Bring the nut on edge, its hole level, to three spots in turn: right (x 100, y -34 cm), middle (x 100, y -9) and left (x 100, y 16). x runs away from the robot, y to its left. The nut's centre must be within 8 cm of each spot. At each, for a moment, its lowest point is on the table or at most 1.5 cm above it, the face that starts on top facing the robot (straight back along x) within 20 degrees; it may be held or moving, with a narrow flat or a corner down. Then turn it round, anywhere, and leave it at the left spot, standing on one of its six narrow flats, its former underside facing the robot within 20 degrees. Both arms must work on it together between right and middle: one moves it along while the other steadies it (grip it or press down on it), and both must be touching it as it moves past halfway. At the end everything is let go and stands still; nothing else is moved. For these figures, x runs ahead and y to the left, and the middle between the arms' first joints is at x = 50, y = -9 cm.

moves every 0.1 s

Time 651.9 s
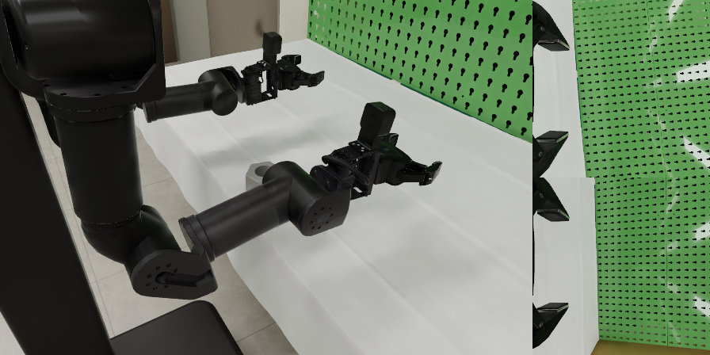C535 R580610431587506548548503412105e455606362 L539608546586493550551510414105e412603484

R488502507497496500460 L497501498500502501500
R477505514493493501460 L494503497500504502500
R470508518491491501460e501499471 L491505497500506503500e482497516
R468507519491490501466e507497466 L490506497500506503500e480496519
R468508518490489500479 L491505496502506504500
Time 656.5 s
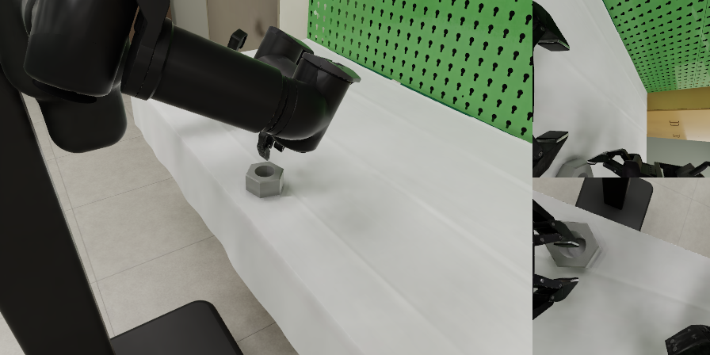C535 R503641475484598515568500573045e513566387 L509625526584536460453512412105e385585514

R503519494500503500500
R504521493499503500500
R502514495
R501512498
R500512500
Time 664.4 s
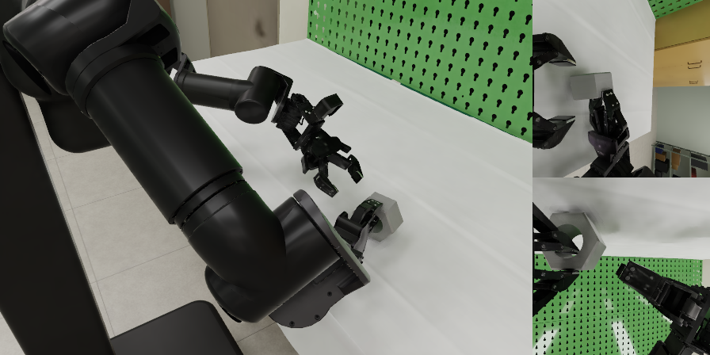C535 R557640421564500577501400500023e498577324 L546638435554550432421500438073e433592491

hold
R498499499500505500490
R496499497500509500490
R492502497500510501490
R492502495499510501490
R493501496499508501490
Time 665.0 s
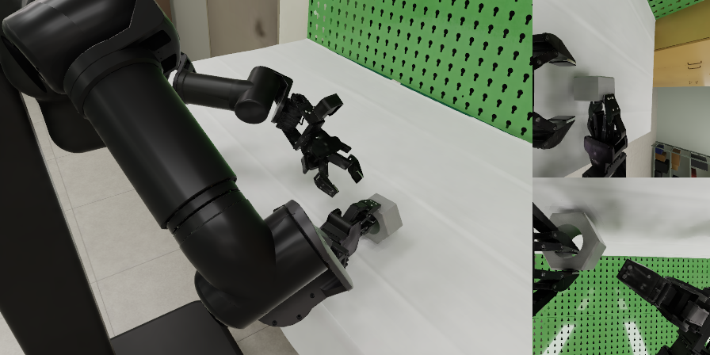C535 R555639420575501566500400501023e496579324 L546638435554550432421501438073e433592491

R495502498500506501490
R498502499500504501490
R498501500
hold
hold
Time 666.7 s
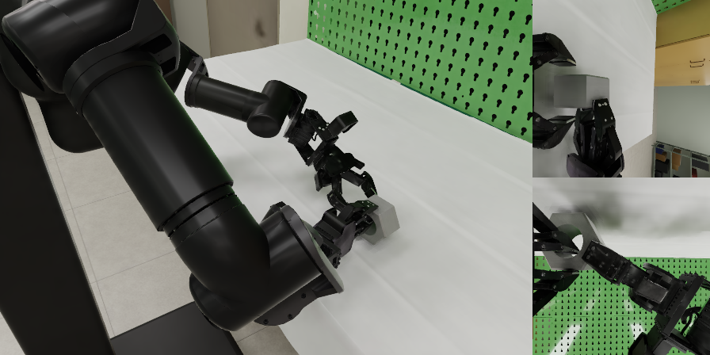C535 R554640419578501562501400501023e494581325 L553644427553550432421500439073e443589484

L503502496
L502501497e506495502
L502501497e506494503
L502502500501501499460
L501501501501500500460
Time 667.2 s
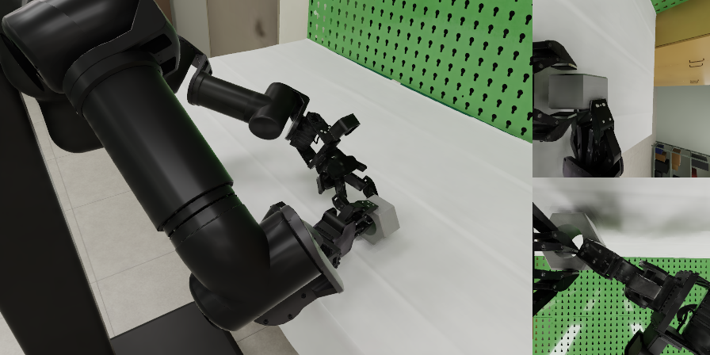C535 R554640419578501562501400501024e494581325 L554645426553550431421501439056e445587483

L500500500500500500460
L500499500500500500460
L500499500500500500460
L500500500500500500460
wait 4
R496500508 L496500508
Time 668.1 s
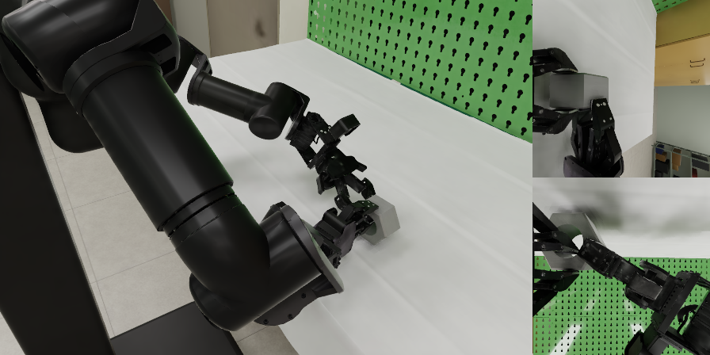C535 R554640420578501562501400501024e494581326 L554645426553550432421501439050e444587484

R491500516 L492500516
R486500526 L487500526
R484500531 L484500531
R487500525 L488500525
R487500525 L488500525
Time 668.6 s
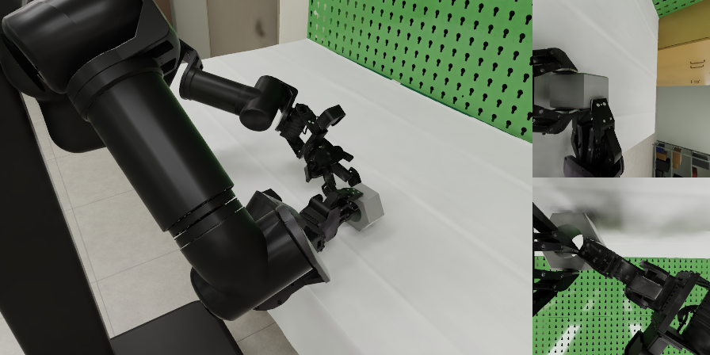C535 R548640431578501562501400501023e493587333 L548645438553550431421501439050e438588493

R485500530 L485499529
R484501530 L485500530e485496523
R485500529 L485500530e485495521
R484499532 L485499532
R485500530 L485500530
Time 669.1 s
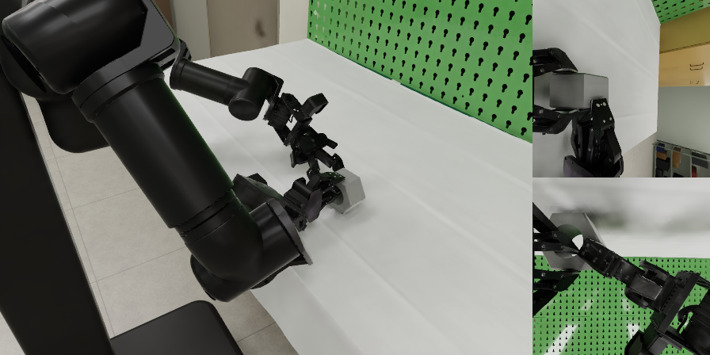C535 R541640446578501562501400501023e491593344 L540645453553550431421500439050e430587503

R484501530 L485500530
R483500532 L484500532
R484500530 L485500530
R484500530 L485500530
R484500532 L484500532
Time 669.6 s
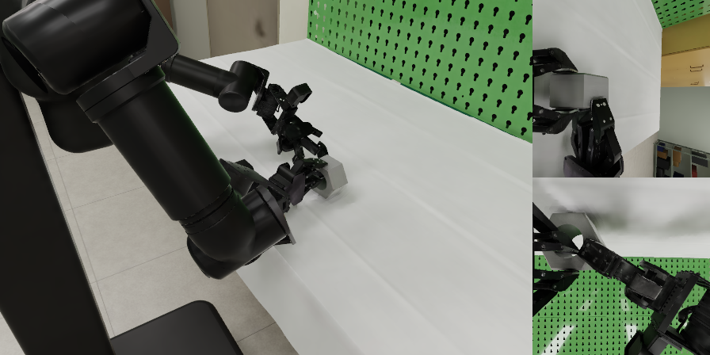C535 R533640461578501562501400501023e487597356 L533645468553550431421500439050e423585509

R488500524 L488500524
R491500518 L492500518
R491500517 L492499517
R494500512500500500519 L495499512
R498500504500500500519 L499500504
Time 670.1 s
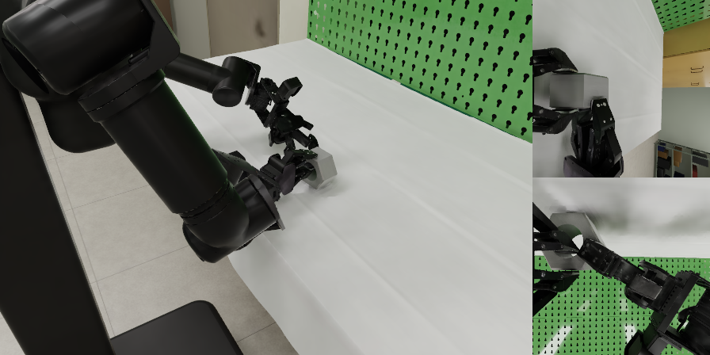C535 R529640469578501563501400500031e484598365 L529645476553550432421500439050e419584512

R500500500500500500516
R501500499500500500505
hold
R502500498
R502501498
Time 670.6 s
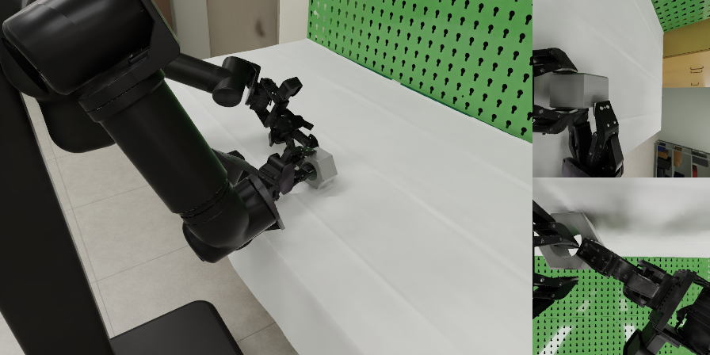C535 R529640470578501563501400500041e484599364 L529645476553550432421501439050e419584512

R494500493
R487500487
R480500480
R479499475
R481497472 L495496508504501502490
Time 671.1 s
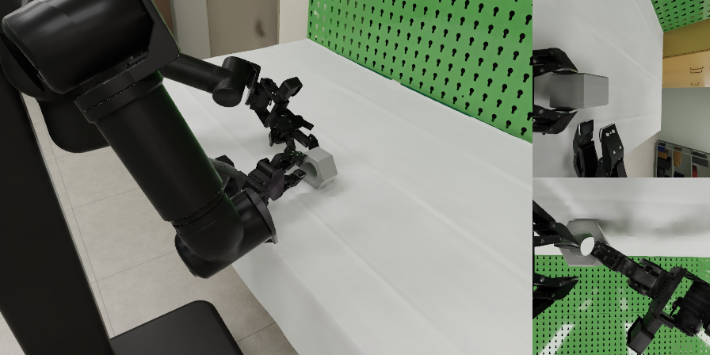C535 R522638461578501563501400500041e483599357 L529645476553551432421500439050e419583513

R484495470 L491493516507501505490
R490492470 L487489527512502507490
R494490470 L483489531514503509490
R498494481 L490491521509502505490
R501494481 L490493521510501506490
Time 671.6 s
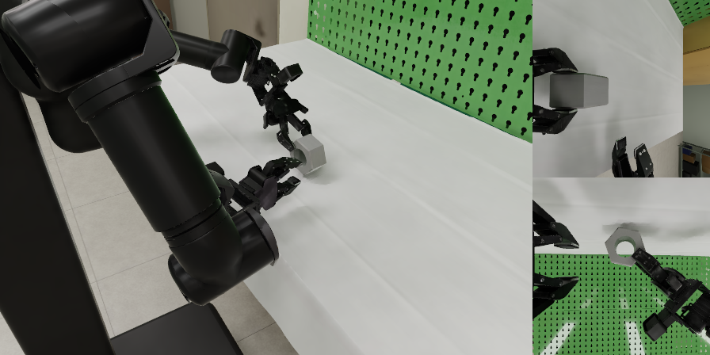C535 R518634449578501563501400500041e483597345 L523641487544568441419502441050e416575521

R504489476 L483495526513502509490
R505491476 L484491533515502509490
R504493482e499493480 L484492534515502510490
R502497491e496497488 L483494532515502510490
R501500496 L484494532515502509490
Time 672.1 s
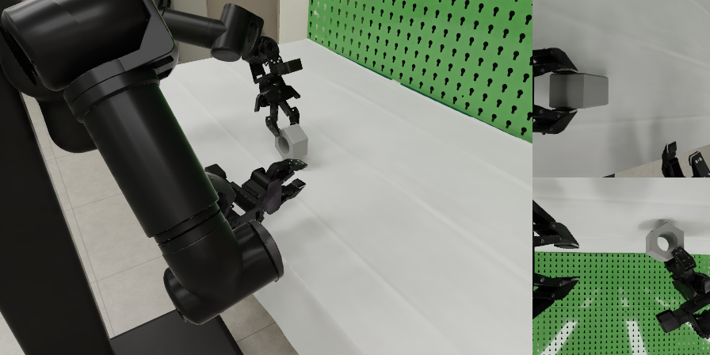C535 R520630440578501563501400500041e484594336 L514639502529587460417502444050e416566526

L484496531515502510490
L484498532515502510490
L484499531515503510490
L484501529514502509490
L490500519509501506490e502497500
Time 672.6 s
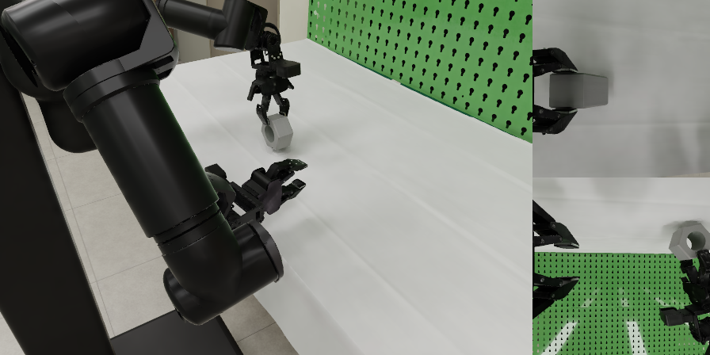C535 R520630440578501563501400500041e484594336 L507639517512598483414502448050e419560528

L491501515507501505490
L492503514507501505490
L491504514507500505490
L493502512505500504490
Re495502498 L495501509504501503490
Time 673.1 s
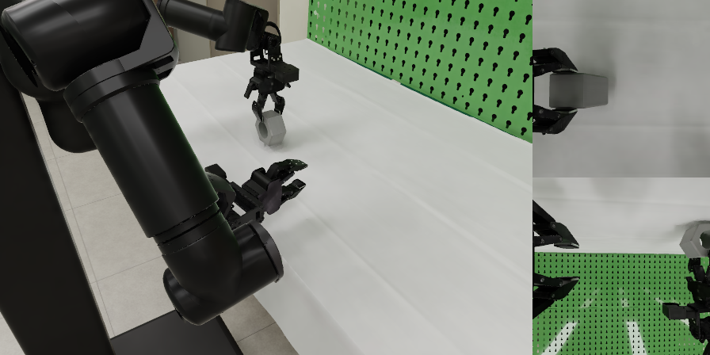C535 R520630441578501563501400500041e484594336 L503640524505600493414501449050e420559528

Re494502498 L496501508504501503490
R500502499 L496502506503500503490
L496503507503500503490
L495503508504500503490
L496502507503500502490
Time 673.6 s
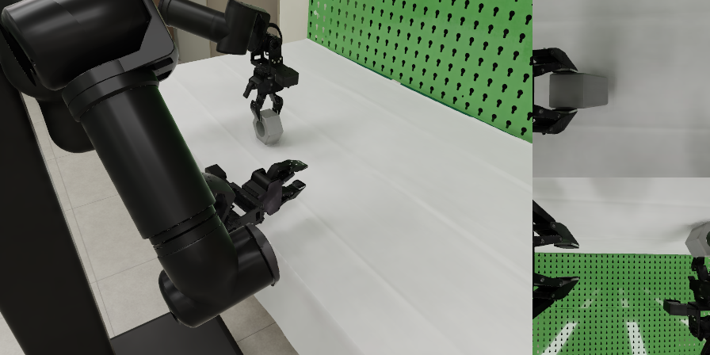C535 R520630440578501563501400500041e483594335 L501641527501600499413500450050e421559528

L498501503
L499500502
hold
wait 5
L499495500501507500490
L499491500500514500490
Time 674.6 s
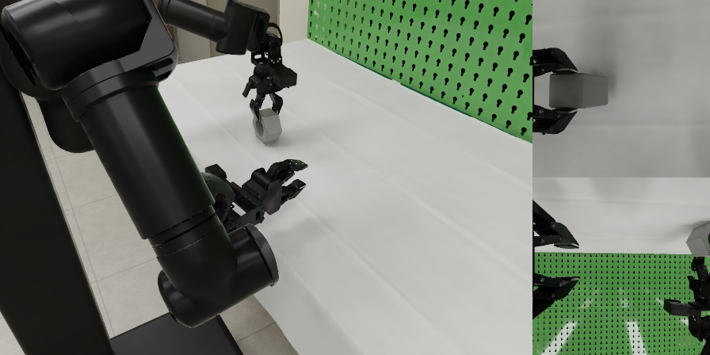C535 R520630440578501563501400500041e482594335 L501640527500600499410500457050e421558529

L500493501500530500490
L499497504501526500490
L497499505501529500490
L499499503500524500490
L499499505500529500490
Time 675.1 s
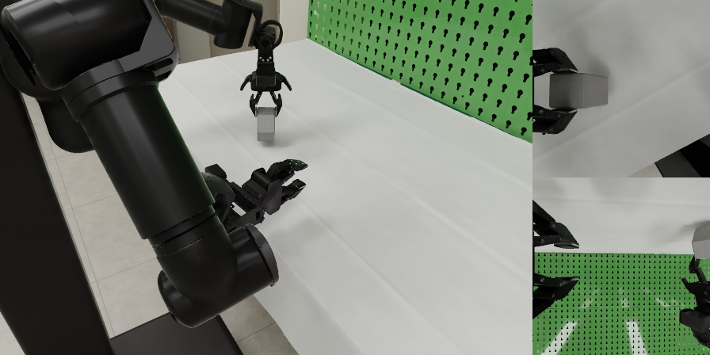C535 R520630440578501563501400500041e482594335 L501639527500600499400500508050e420554530

L500499503500524500490
L501499503500529500490
L502500500500525500490
L502499502501530500490
L502499500500525499490
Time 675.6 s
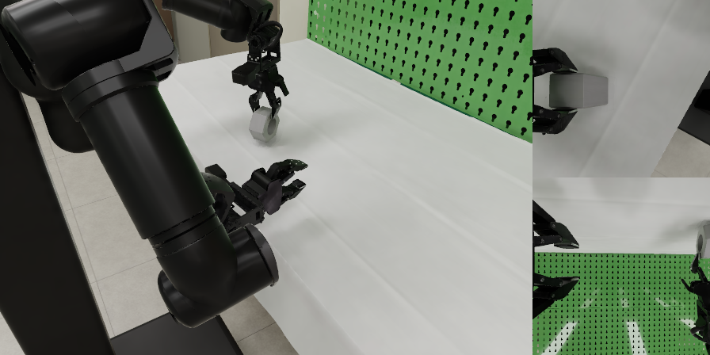C535 R520630440578501563501400500041e482594335 L500639527500600500417500556050e426551529

L502498501500532500490
L501499501500548500490
L502498500500555501490
L504495500500554500490
L504495497499557500490
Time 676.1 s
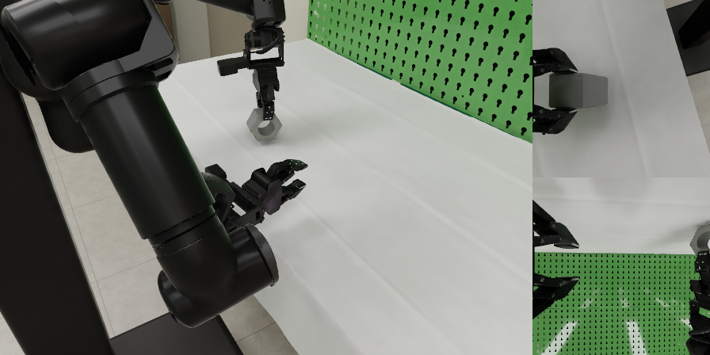C535 R520630440578501563501400500041e482594335 L501640528501600500482500598050e439545524

L501495497500564501490e506472501
L499495497501571502490e498468506
L497495497501577503490e491465509
L492495496501580504490e486466511
L486500496501559506490e488477508
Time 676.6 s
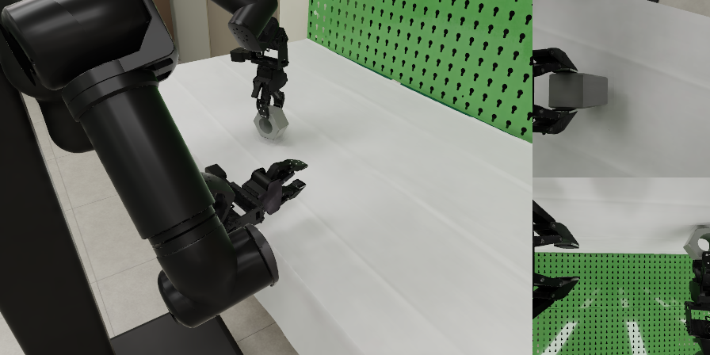C535 R520630440578501563501400500041e482594335 L504639528503600501572497569050e438535526

L484505497500534506490e493489504
L492508500500513502490
L498507501500507500490
L498506500500504501490
L497506500
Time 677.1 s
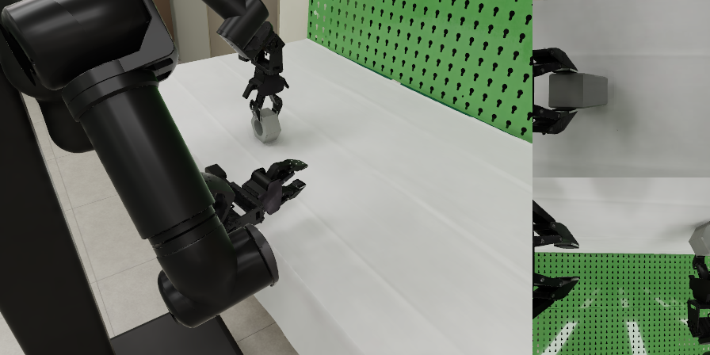C535 R520630440578501563501400500041e482594335 L501642528500600501587500550050e437533527

L498504499
L499503498
L499503499
L499503499
L499503499
L499503498
L498503498
L498503498
L498503498
L498503498
L498503498
L498503498
L498503498
L498503498
L498503498
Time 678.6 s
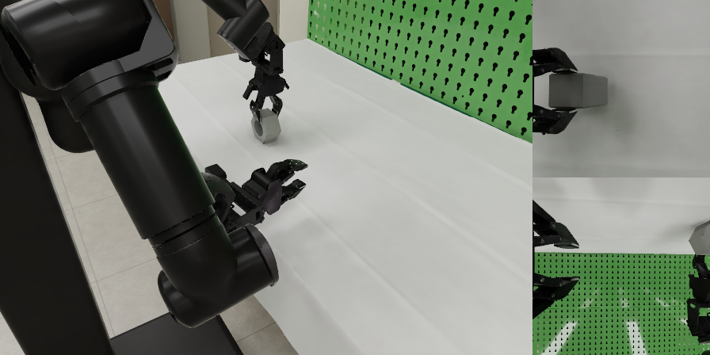C535 R520630440578501563501400500041e482594335 L501642528500600501587500550050e437533526

L498503499499500500524
L498503498499500500524
L498502499499500500520
L500500500500500500507
hold
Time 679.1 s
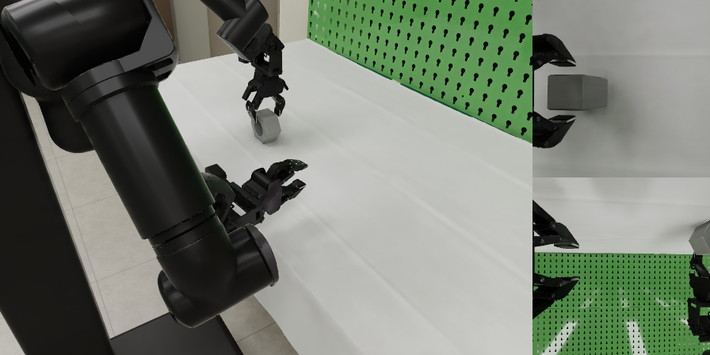C535 R520630440578501563501400500041e482594335 L501643528500600501587500550072e436533527

hold
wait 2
L500491499
L500482499
L501468501
L501460502
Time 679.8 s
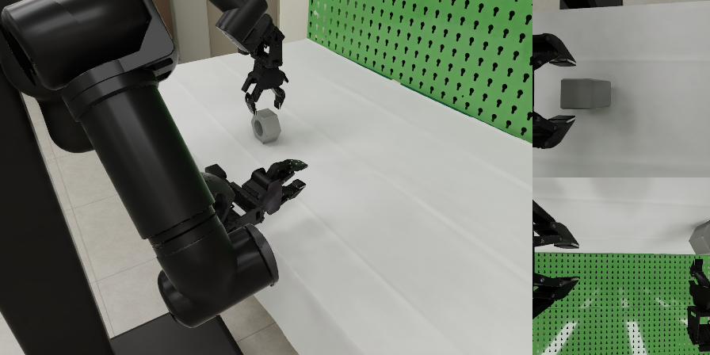C535 R520630440578501563501400500041e482594335 L500635527499600500587501550073e435529527

L502459502
L501461502
L500477502
L501492502
hold
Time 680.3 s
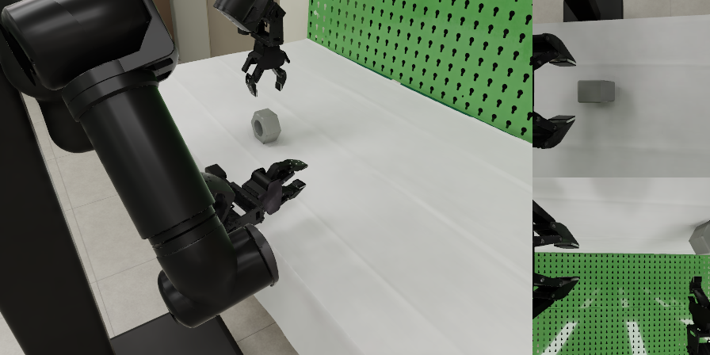C535 R520630440578501563501400500041e482594335 L501623527500600501587500549073e432522528

hold
hold
hold
hold
hold
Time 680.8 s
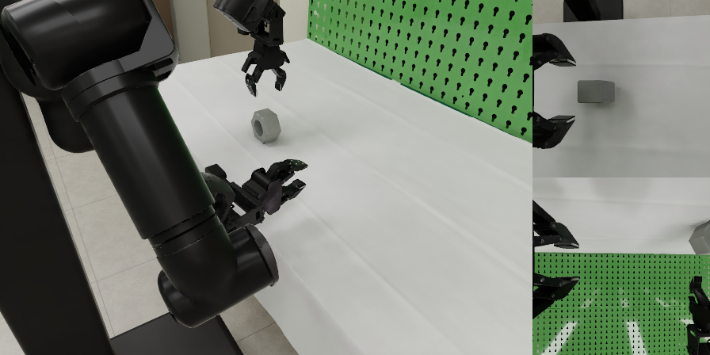C535 R520630440578501563501400500041e482594335 L501623527500600501587500550073e432522528

hold
hold
hold
hold
hold
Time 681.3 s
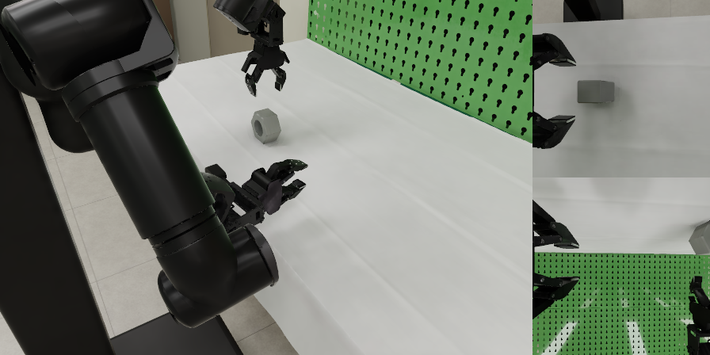C535 R520630440578501563501400500041e482594335 L501623528500600501587500550073e432522528

done
